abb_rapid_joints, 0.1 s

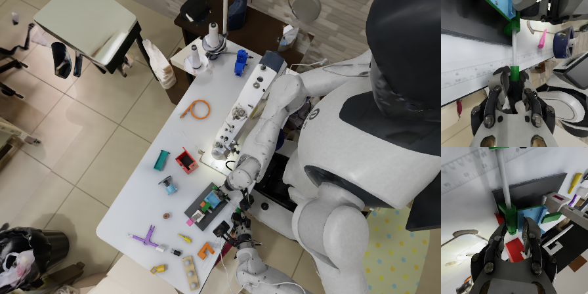R joints -28 -109 -17 -65 -98 -42 32, 254 288 45, 21 46 -86, 21 84 50, 33. L joints 143 -54 -106 -100 23 -43 -26, 132 317 33, 47 -64 -60, -17 -74 65, 18. Camera 237 308 1017, 12 -21 -97, -87 -50 0
T_ROB_R: MoveAbsJ [-28.3,-109.2,-17.5,-65.1,-97.6,-41.6,32.1], vmax, fine, tool0;
T_ROB_R: g_MoveTo 33.2;
T_ROB_L: MoveAbsJ [142.7,-54.2,-106.1,-100.3,23.0,-43.2,-26.4], vmax, fine, tool0;
T_ROB_L: g_MoveTo 17.6;

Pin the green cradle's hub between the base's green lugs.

T_ROB_R: g_MoveTo 0.0;
T_ROB_L: MoveAbsJ [141.7,-52.8,-105.2,-100.5,22.3,-41.8,-25.6], vmax, fine, tool0;
T_ROB_L: g_MoveTo 0.0;
